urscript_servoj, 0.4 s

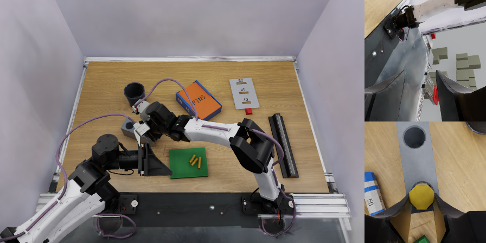R joints 59 117 86 -8 0 0, 277 168 96, 38 67 -63, 86 -51 -2, 30. L joints -40 27 28 -13 44 -62, 60 72 253, 9 -98 -16, -32 -18 93, 45. Camera -172 17 979, 49 1 -87, 0 -100 -1
servoj([1.0332, 2.0483, 1.4943, -0.1336, -0.0041, 0.0082]) # right
rq_move(166) # right
servoj([-0.7038, 0.4626, 0.4899, -0.2333, 0.7594, -1.0851]) # left
rq_move(121) # left

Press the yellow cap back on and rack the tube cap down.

servoj([1.0316, 2.0576, 1.4940, -0.1301, -0.0084, 0.0080]) # right
rq_move(255) # right
rq_move(120) # left
